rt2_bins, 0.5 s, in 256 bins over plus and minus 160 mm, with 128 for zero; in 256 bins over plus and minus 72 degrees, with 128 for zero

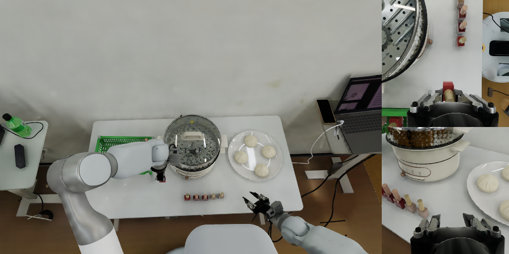R 365 -269 131, 64 38 -67, 51 -86 0, 44. L 442 146 203, -1 1 -100, -100 2 1, 21. Camera 76 37 1348, 49 -3 -87, -3 -100 1

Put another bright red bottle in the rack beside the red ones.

0 128 128 128 128 128 128 131 164 178 163 128 128 127 209
